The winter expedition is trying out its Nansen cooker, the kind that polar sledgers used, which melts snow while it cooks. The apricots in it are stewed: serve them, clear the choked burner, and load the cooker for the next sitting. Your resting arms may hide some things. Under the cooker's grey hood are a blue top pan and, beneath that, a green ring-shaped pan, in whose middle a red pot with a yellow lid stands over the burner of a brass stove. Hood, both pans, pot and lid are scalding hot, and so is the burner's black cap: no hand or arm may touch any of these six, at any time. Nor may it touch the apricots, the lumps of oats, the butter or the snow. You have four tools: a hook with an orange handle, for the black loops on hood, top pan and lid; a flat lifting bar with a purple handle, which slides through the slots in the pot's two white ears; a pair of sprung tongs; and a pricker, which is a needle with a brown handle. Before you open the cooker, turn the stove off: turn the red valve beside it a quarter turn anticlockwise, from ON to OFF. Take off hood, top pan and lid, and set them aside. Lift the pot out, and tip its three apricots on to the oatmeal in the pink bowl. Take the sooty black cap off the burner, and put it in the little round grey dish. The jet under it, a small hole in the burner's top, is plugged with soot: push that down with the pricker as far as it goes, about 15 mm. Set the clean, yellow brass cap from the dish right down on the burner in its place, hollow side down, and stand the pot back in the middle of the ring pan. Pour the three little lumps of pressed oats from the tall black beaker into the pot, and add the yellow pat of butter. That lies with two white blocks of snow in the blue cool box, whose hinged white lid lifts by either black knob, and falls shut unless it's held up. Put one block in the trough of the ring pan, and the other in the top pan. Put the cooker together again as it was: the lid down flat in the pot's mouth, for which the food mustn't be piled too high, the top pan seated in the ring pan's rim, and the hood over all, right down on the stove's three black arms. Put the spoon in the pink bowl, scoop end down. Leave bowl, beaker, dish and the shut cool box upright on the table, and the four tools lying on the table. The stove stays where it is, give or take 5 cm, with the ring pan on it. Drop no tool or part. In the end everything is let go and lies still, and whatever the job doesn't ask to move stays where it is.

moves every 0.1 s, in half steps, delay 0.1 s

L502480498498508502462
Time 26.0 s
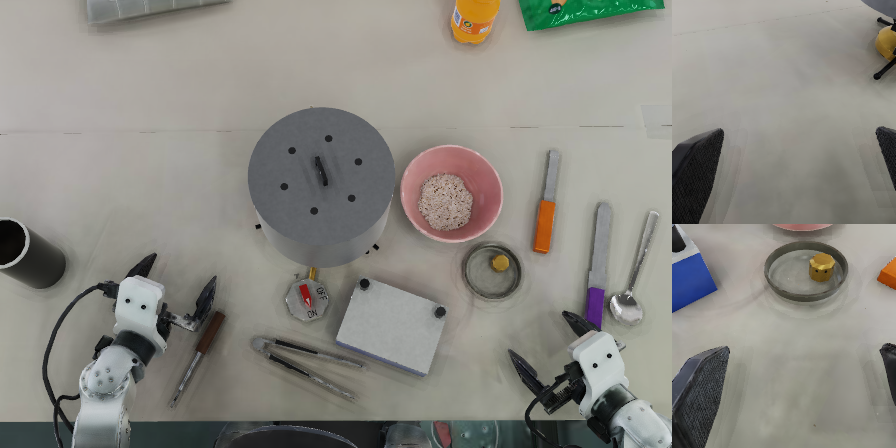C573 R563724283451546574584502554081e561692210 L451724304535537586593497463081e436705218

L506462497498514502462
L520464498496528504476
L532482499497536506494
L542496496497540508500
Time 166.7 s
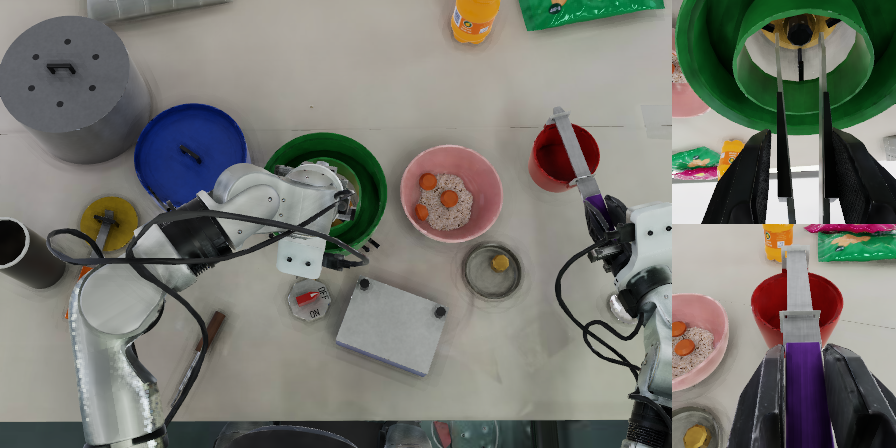C573 R577700318477536590597499525020e570680234 L495697321510589545403500523028e454651279

L499488510504496498500
L499488510504496498500
L501488510504496498500
L501490508
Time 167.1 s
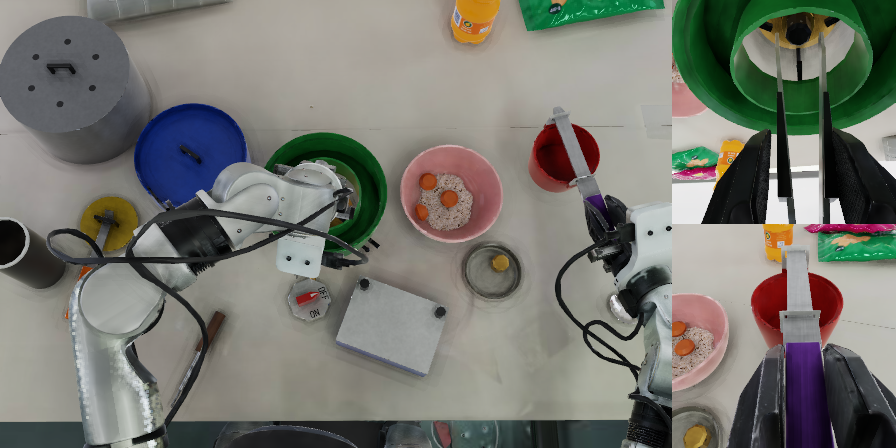C573 R577700318477536590597499525020e570680234 L495697322510589545403500522028e454651279

L503490506
L502492504
L500494502
hold
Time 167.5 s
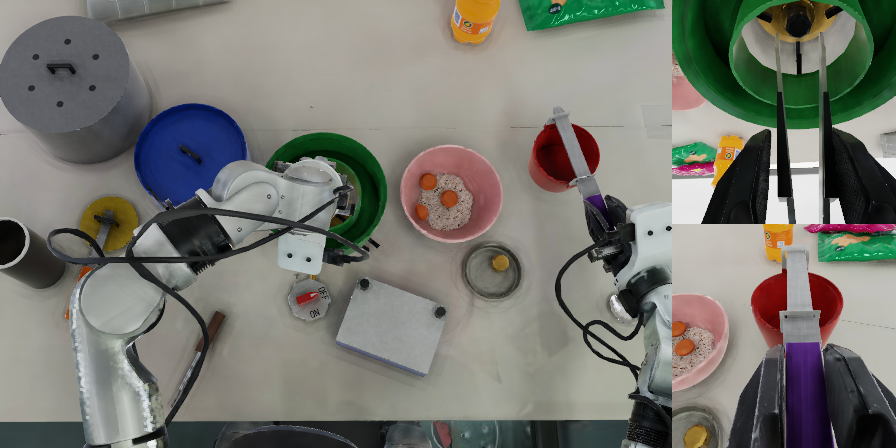C573 R577700318477536590597499525020e570680234 L495696322510588547402500521028e454650279

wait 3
L497504494508508497500
L497506488516516496500
L494512481523524493500
L497514474527528493500
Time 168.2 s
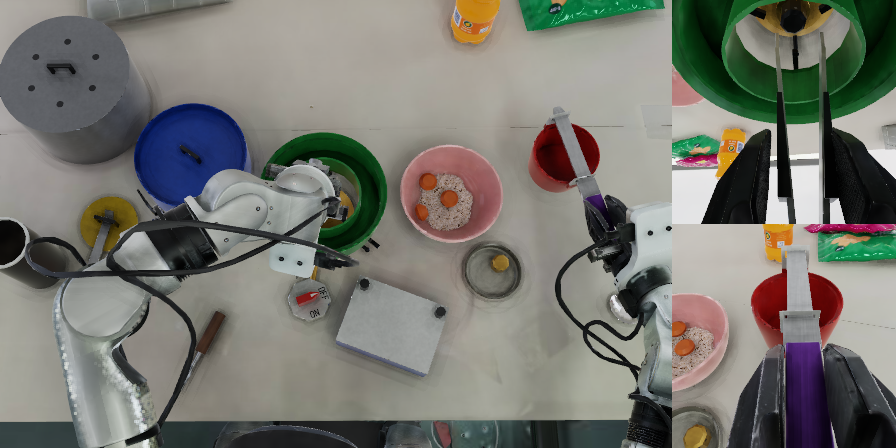C573 R577700318477536590597499525020e570680234 L493696322514585551403501526028e449651278

L499512476525526493500
L506510479521524494500
L507512489513516495500
L506516497506508497500
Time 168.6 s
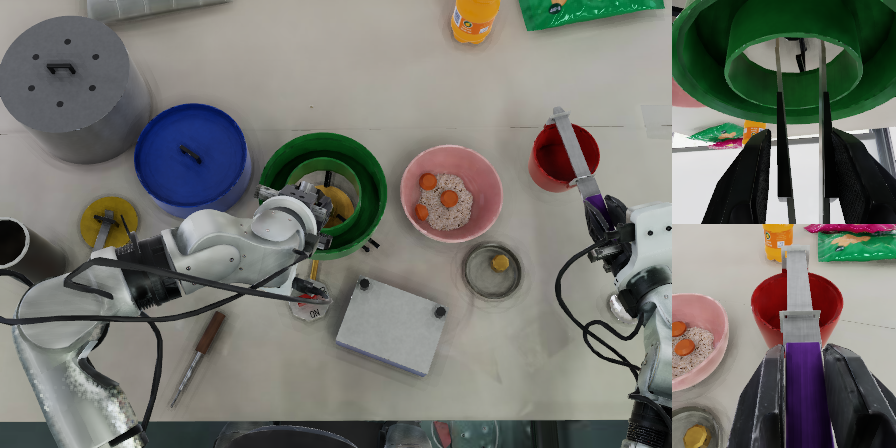C573 R577700318477536590597499525020e570680234 L492698318525576560408500538028e441653276

L506522501
L504528504
L500524504
L500514504
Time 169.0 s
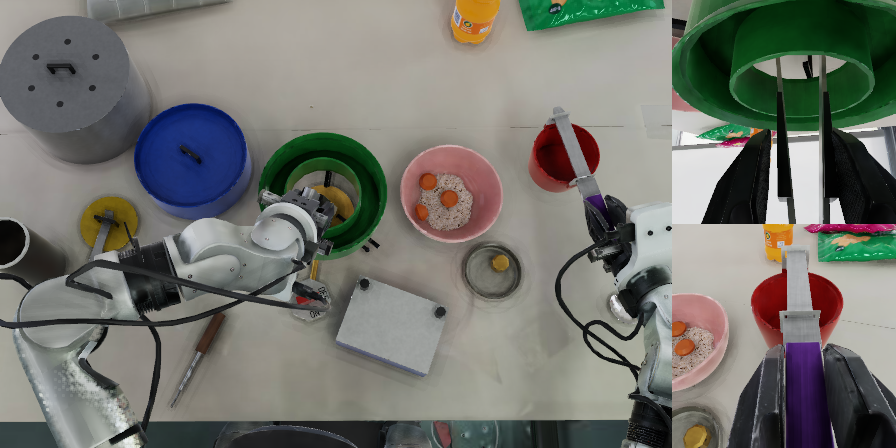C573 R577700318477536590597499525020e570680234 L493701318527575560409500541028e440655276

L498508502500500500494
L498506500500500500494
L498506498
L500506498
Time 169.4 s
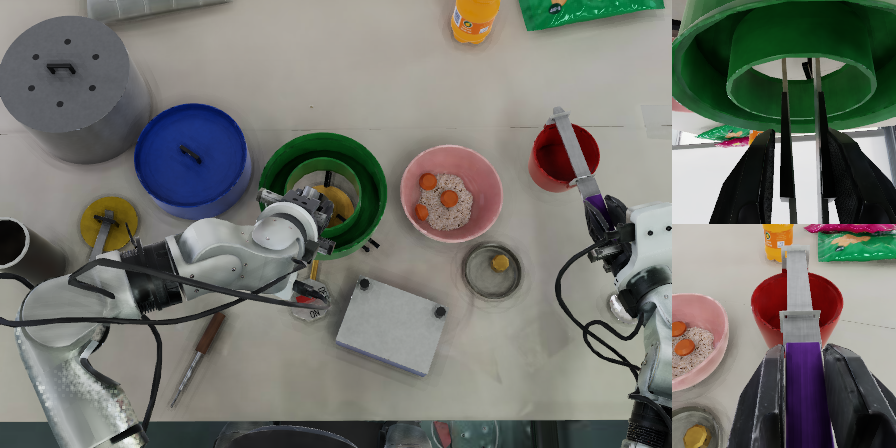C573 R577700318477536590597499525020e570680234 L493701319527575561409500541024e440656276

L500506498
L500504498
hold
hold
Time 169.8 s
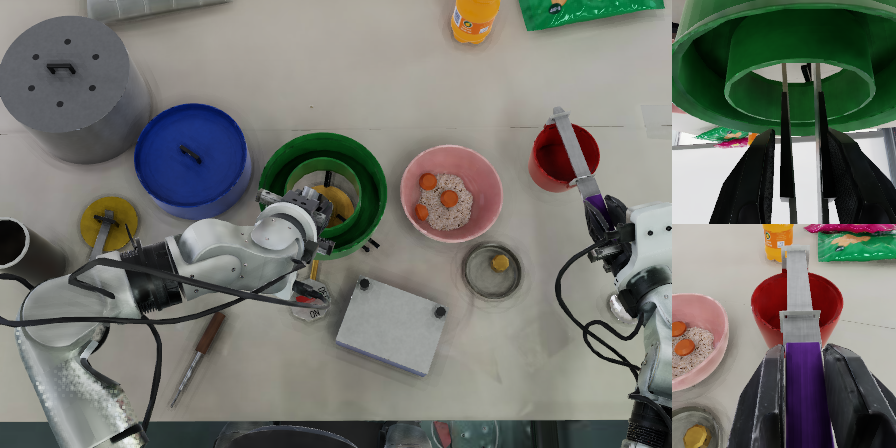C573 R577700318477536590597499525020e570680234 L493702319527575561409500540024e440656276

L500486500
L500470500
L502458498
L502454498
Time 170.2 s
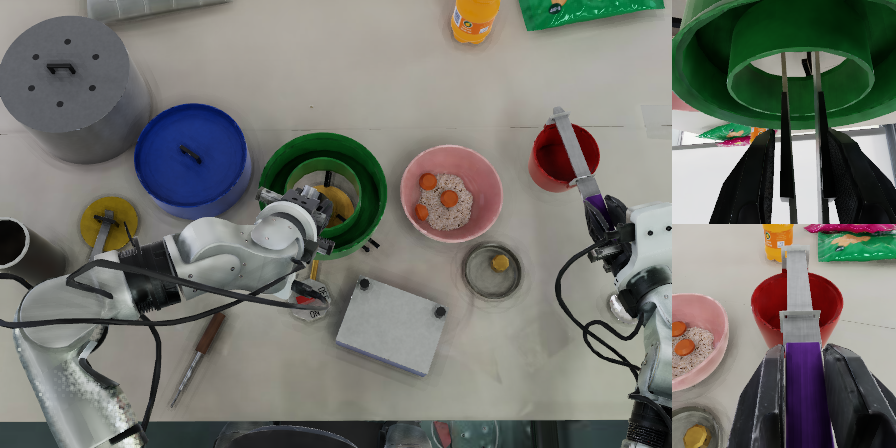C573 R577700318477536590597499525020e570680234 L493699319527574561409499542024e440655276

L500470500
L498486500
L498494502
L500494502
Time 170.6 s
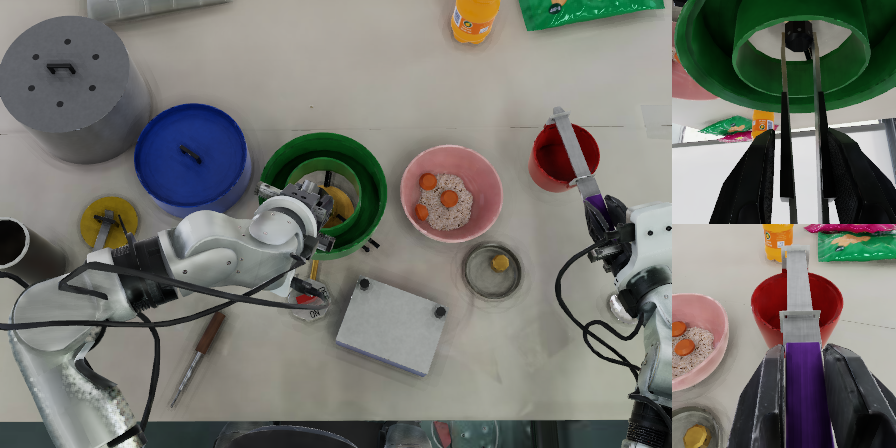C573 R577700318477536590597499525020e570680234 L493695319527575561409499542024e440652276

L500494502
L500494502
L502496500
hold
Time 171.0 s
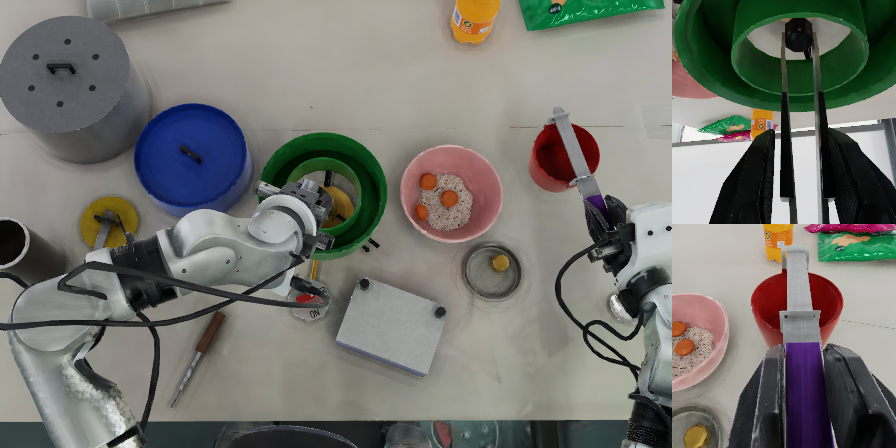C573 R577700318477536590597499525020e570680234 L493695319527575560409500541024e440652275

hold
hold
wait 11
L500466500
L500430500
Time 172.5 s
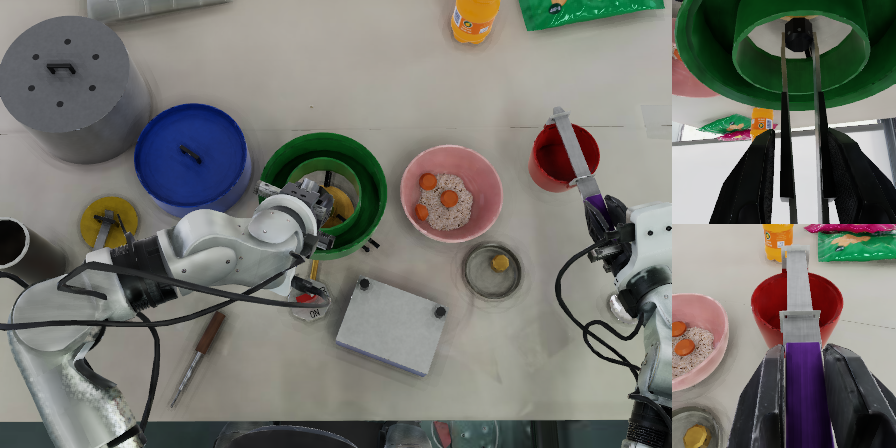C573 R577700318477536590597499525020e570680234 L493694319527575561409500541024e441651275

L527420489500502500500
L554432478498506498500
L571464472498508498500
L570486474500508498500
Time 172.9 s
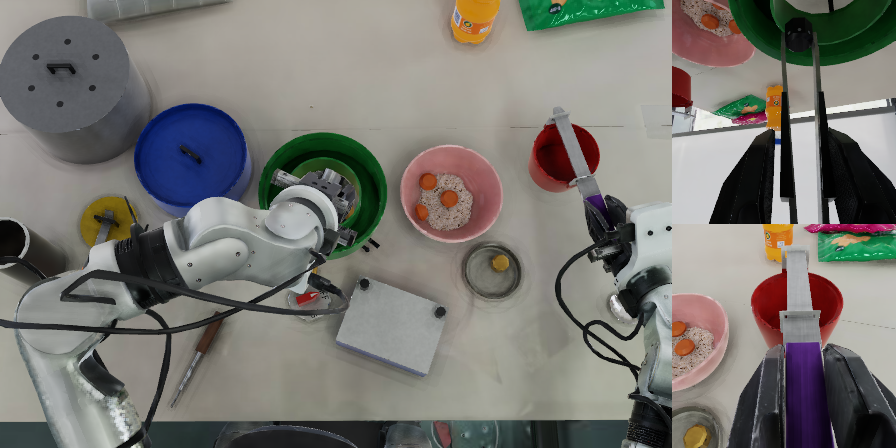C573 R577700318477536590597499525020e570680234 L501681316530573561411499545024e446645275

L568498477500508496500
L543498487
L543506485502504498500
L550514481502508500500
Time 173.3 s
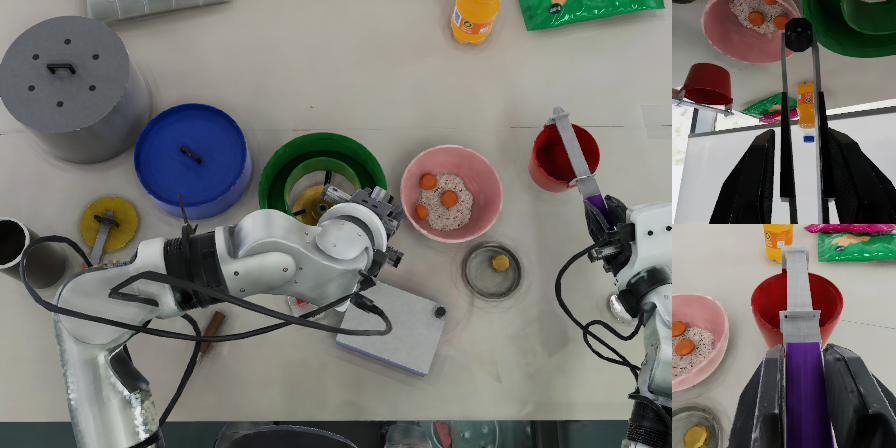C573 R577700318477536590597499525020e570680234 L512680311535573559414500551024e454644277

L565522473502512500500
L539514488502506500500
L535520490502504500500
L541532486502506502500
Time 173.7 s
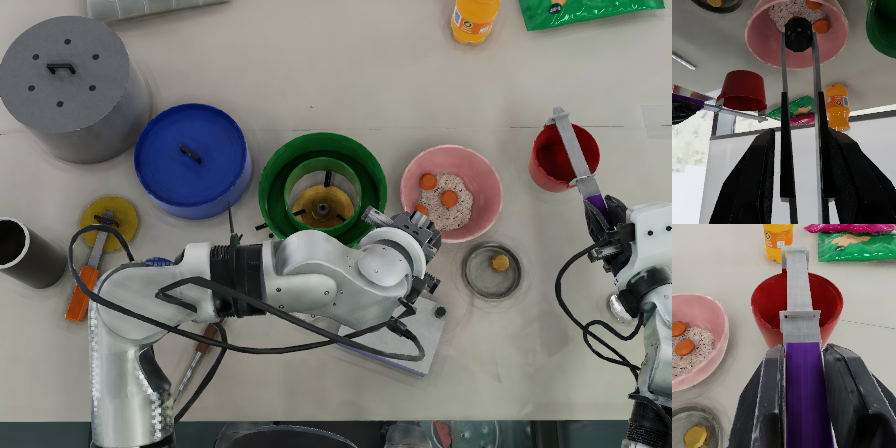C573 R577700318477536590597499525020e570680234 L523683305539573556418501557024e461645278

L554542476502508502500
L535528490
L533532492502504500500
L535540492502506500500
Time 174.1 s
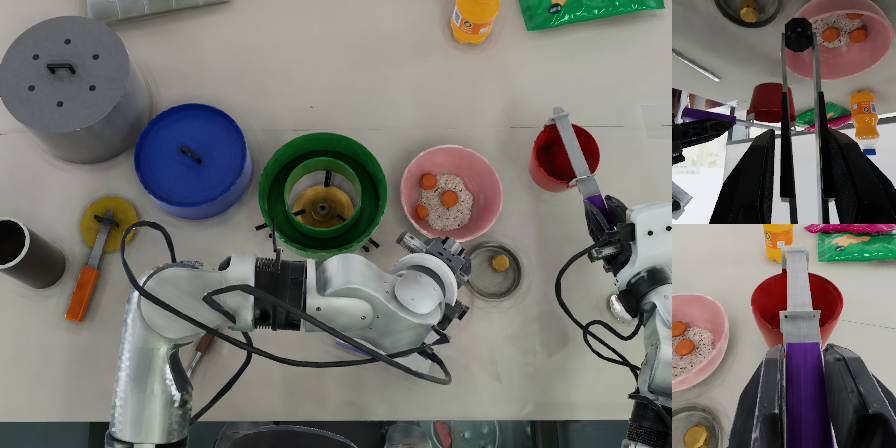C573 R577700318477536590597499525020e570680234 L531689300542573553422500562024e468648278

L539546488502508500500
L532538495504504498500
L524532499504502498500
L518528502504502498500
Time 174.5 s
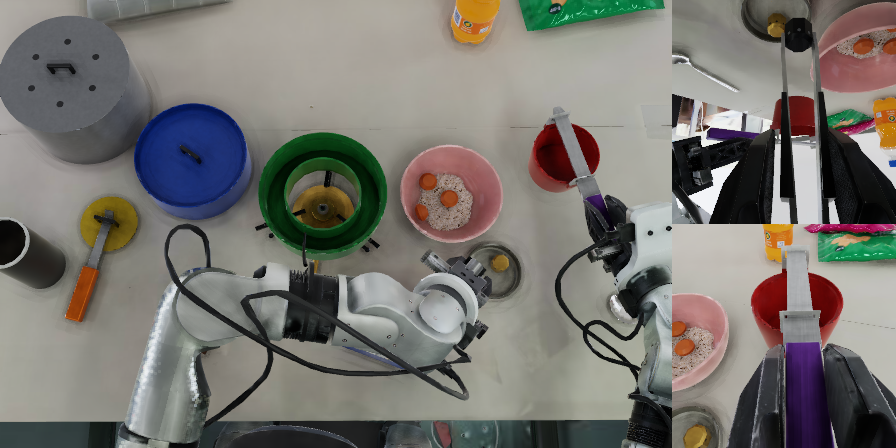C573 R577700318477536590597499525020e570680234 L538696296545573551425500567024e474652278

L512524503504502500500
L509520505
L507518505504502500500
L507516505
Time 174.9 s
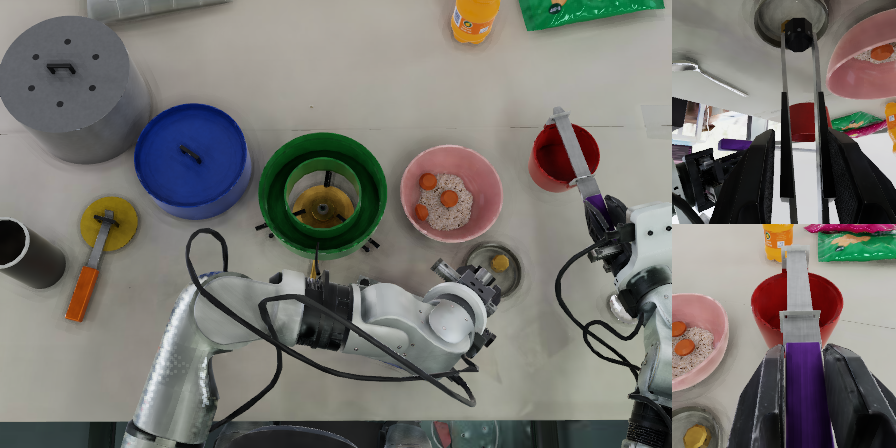C573 R577700318477536590597499525020e570680234 L541699294547572550427500568024e476655277

L506516503
L506516503502502500500
L505516506
L501510508
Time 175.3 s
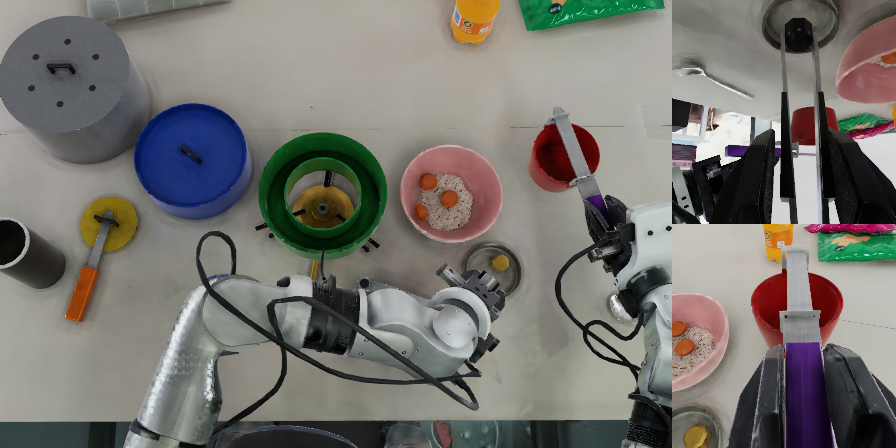C573 R577700318477536590597499525020e570680234 L543702294548572550428500570024e478656277

L499508508
L497506508
L497504508
L497504506
L497504506
L499504506
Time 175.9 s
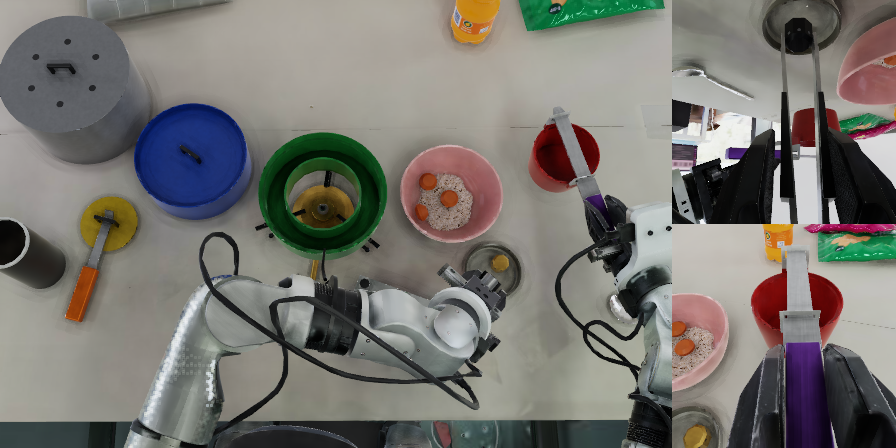C573 R577700318477536590597499525020e570680234 L543702294549572550428500570024e478657277

L498502504
hold
hold
hold
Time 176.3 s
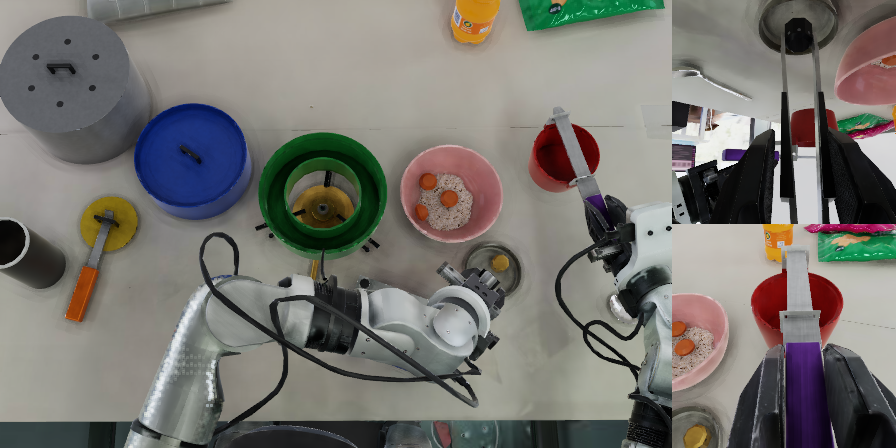C573 R577700318477536590597499525020e570680234 L543703294548572551428500569024e478657277

L504512504502500500500
L507520507
L507520509502502498500
L503516508
L502516504
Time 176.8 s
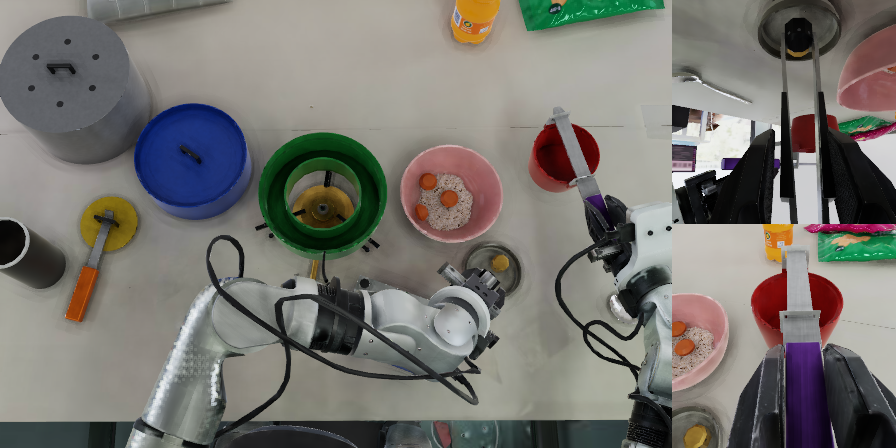C573 R577700318477536590597499525020e570680234 L544706295549571551429499570024e479659277

L502514504
L502514502
L502514502
L502516500
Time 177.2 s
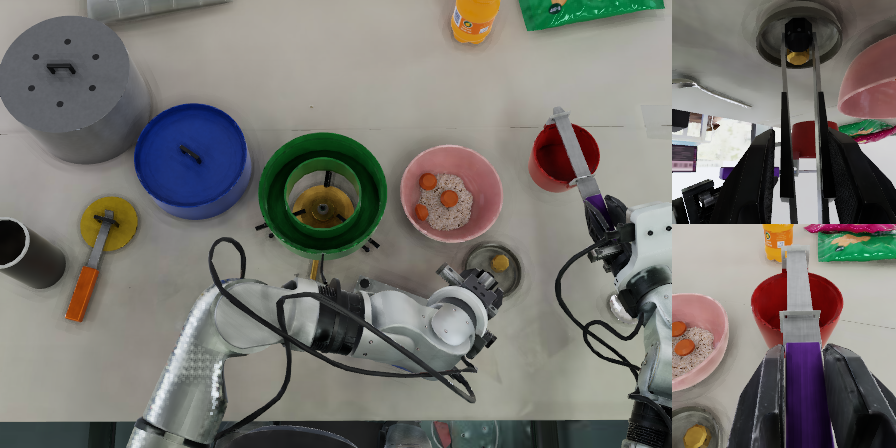C573 R577700318477536590597499525020e570680234 L544709296549571551429500570024e479661277

L502510500
L500504502
hold
L502500500502500500504
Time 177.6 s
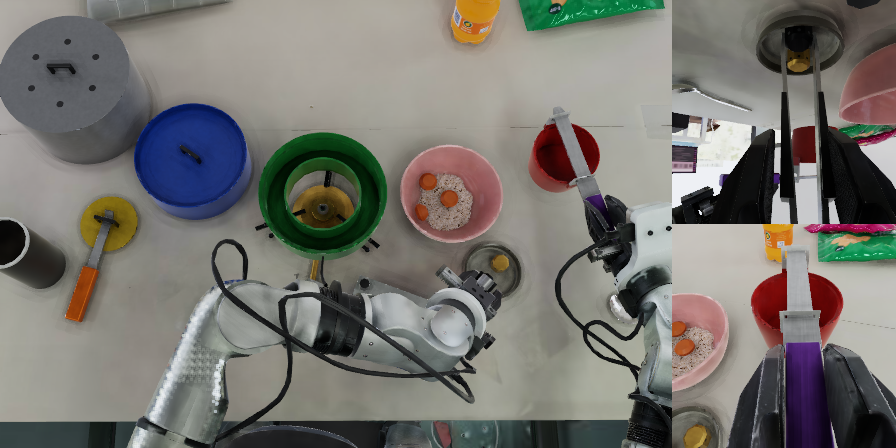C573 R577700318477536590597499525020e570680234 L544710296549571551429500570024e479662277

hold
hold
hold
hold
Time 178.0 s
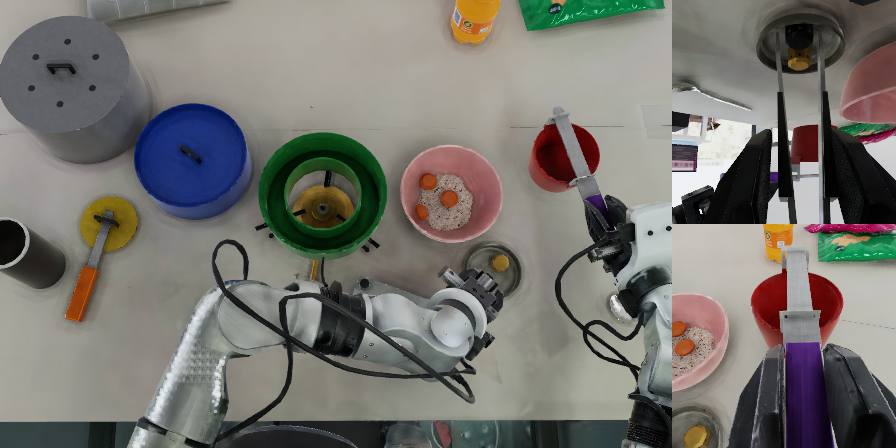C573 R577700318477536590597499525020e570680234 L544710296550570551429499570028e479662277

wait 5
L498474502
L498448502
L492438499487492495500
L487446493475488491500
L483460492464484486500
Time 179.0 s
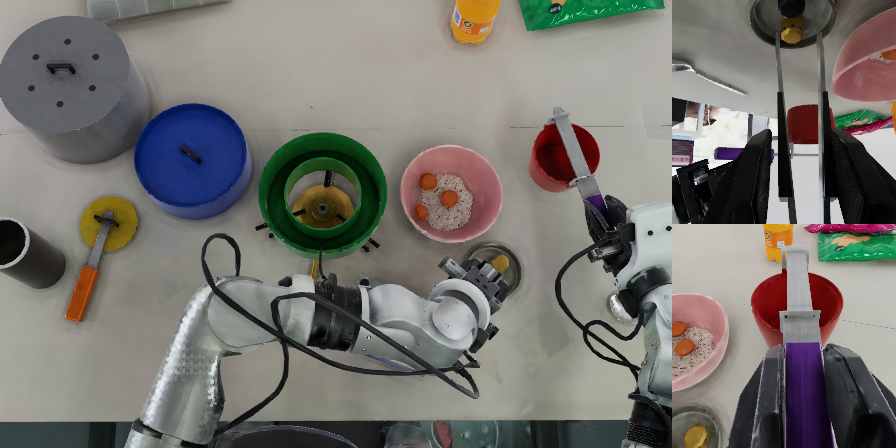C573 R577700318477536590597499525020e570680234 L543702297549570552426502568028e478658277

L483468490460484484500
L482478484458484484500
L482484480458484484500
L481488474456486483500
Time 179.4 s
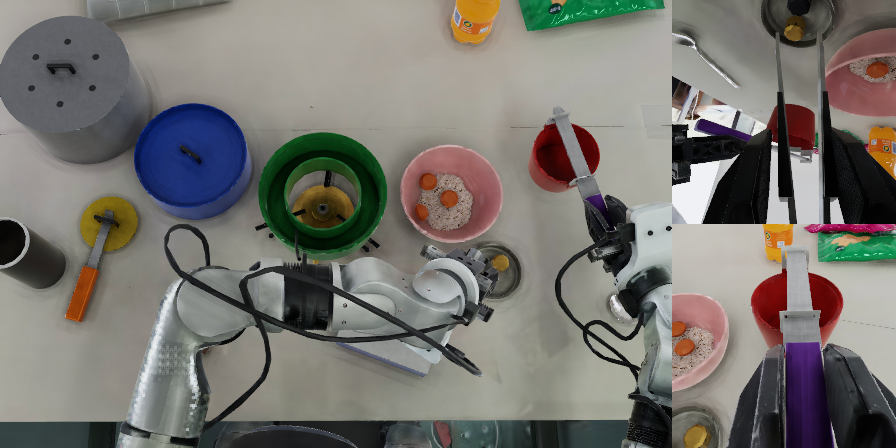C573 R577700318477536590597499525020e570680234 L539698297549576542420521555028e472656279

L481490470456486483500
L480492466456488483500
L482494460456488485500
L481498458456488485500
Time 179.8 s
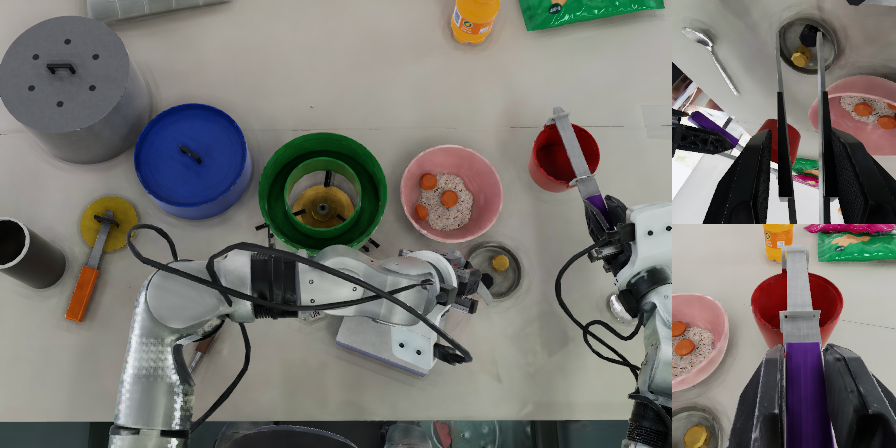C573 R577700318477536590597499525020e570680234 L535697294553580527417541539028e465659280

L481500456454490485500
L477500456454490487500
L477502452454490487500
L477504450456488487500
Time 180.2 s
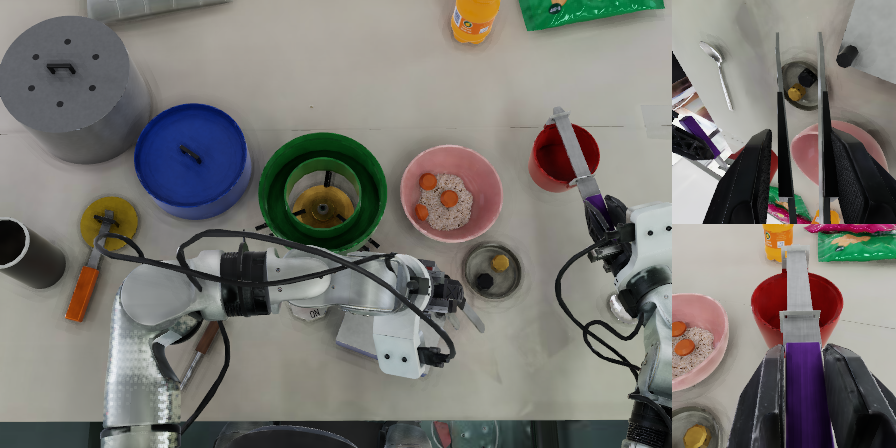C573 R577700318477536590597499525020e570680234 L530699289557582511418554518028e458664281

L477506450456488487500
L477506452457488489500
L475506454457488489500
L473506455457486489500
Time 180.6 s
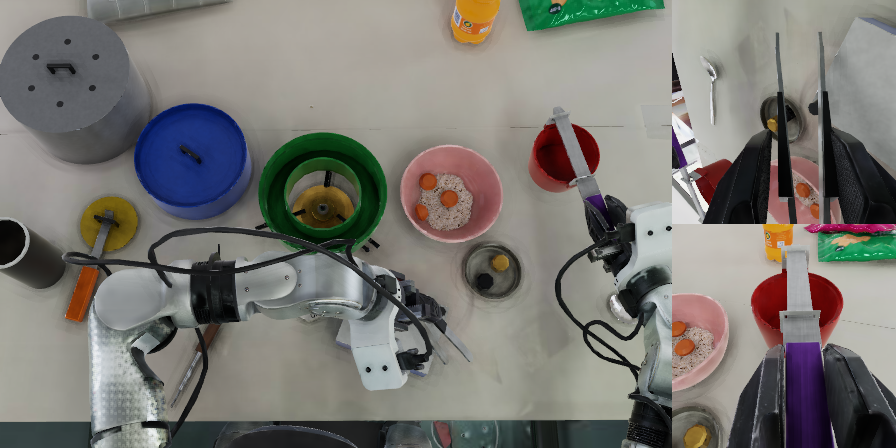C573 R577700318477536590597499525020e570680234 L524703282560580496420560494028e451669280

L473506457457484489500
L471508459459484490500
L470508461459484490500
L468510463459482490500
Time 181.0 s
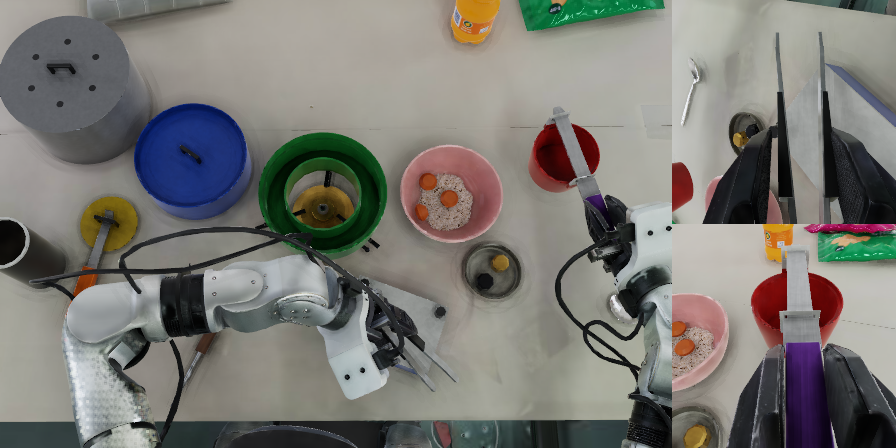C573 R577700318477536590597499525020e570680234 L518706277565575485425558468028e443674276

L468510465459482490500
L467510469459480490500
L465508474461480490500
L465508476461480490500
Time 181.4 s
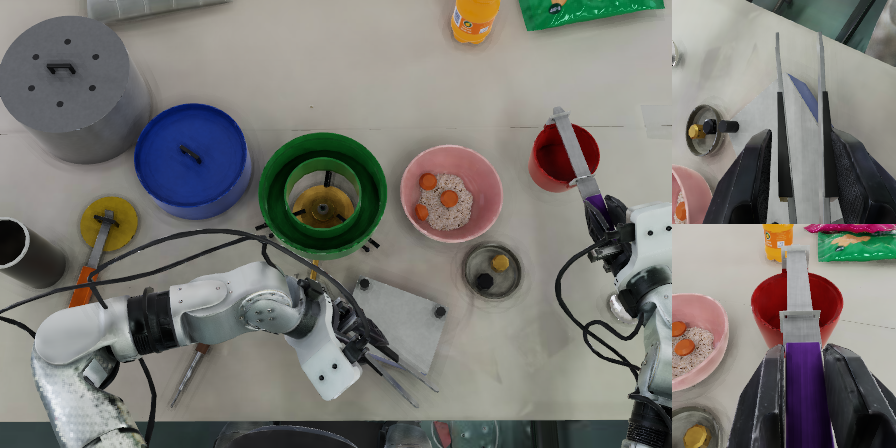C573 R577700318477536590597499525020e570680234 L510711273569569478433549444028e434677271

L465508478461480490500
L462510482461480490500
L459512488461478492500
L457512493459478492500
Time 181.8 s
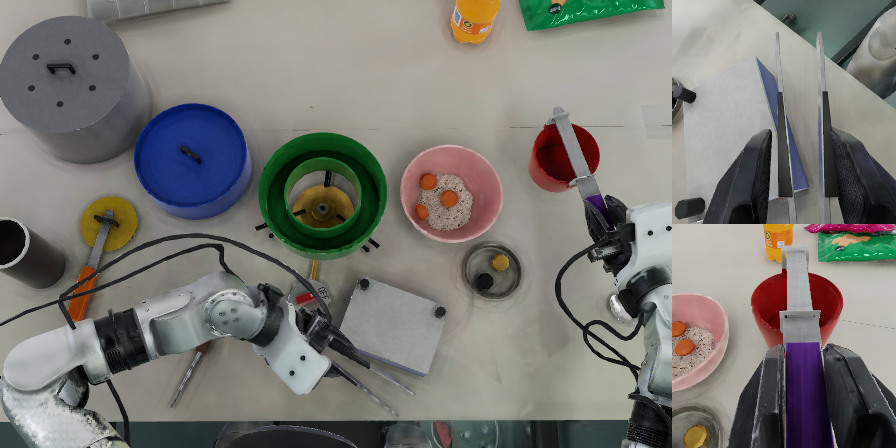C573 R577700318477536590597499525020e570680234 L502716271574562473444535425028e427679264

L457514497459478492500
L454516499459478492500
L454516501461480492500
L470508501471488493500
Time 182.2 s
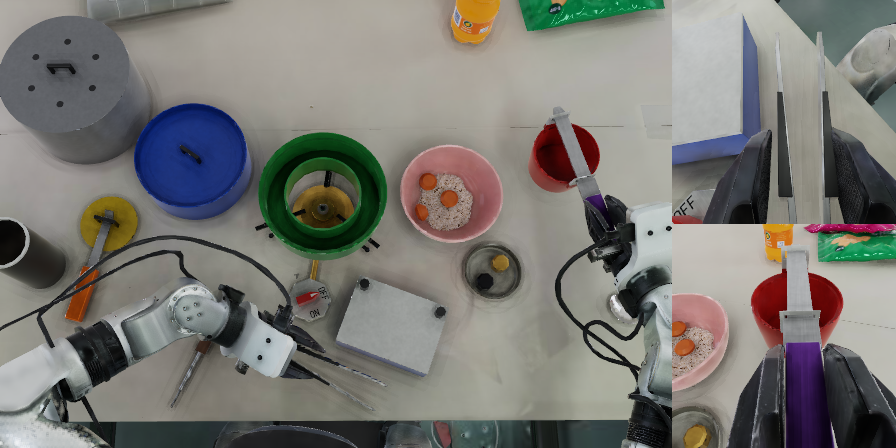C573 R577700318477536590597499525020e570680234 L493721271579555471457515411028e423680259

L482512500479492494500
L488518499483494496500
L488520497485494496500
L490516497487494495500
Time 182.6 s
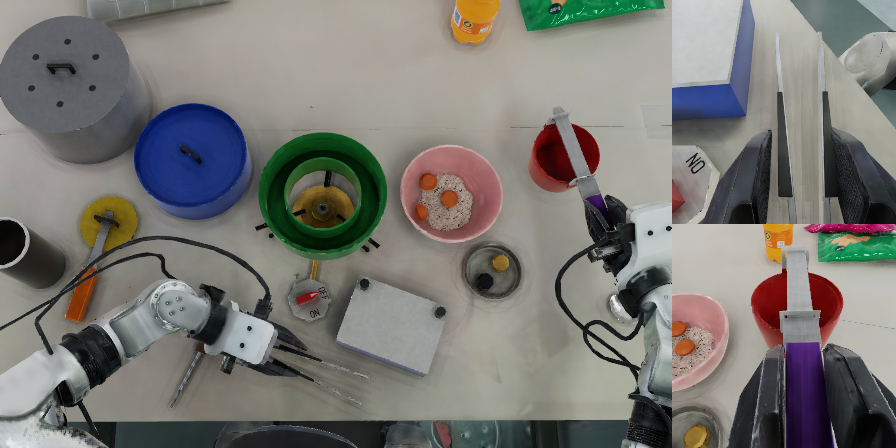C573 R577700318477536590597499525020e570680234 L488725272581551470462505408028e423682258

L492512497489496495500
L498510496491498495500
L502508496495500494500
L504508496
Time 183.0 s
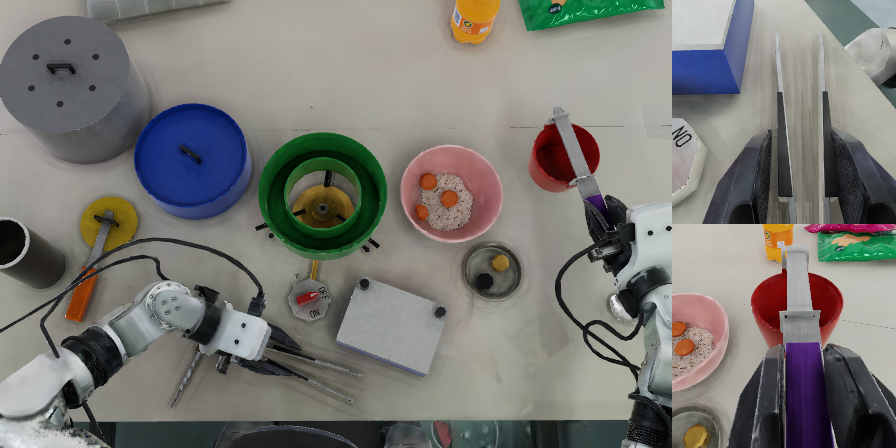C573 R577700318477536590597499525020e570680234 L487728273581549469464501407028e424684257

L503510494
L501510494
L501504492
L501498494
